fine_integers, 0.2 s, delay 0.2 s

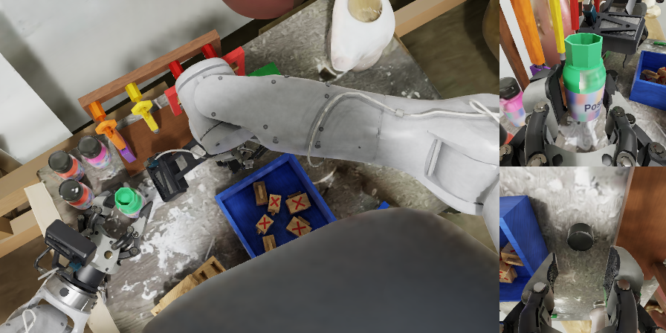R 415 -46 51, 1 0 -100, 99 11 1, 54. L 386 110 100, 58 -81 8, -82 -58 0, 41. Camera 181 7 1022, 19 -8 -98, -38 -92 0
41485,-4622,5093,20853,23406,125,5353,38574,11050,9983,15732,-8087,16993,4062

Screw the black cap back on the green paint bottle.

41197,-4550,1739,20840,23460,-1,5412,38578,11039,10000,15730,-8085,16996,0
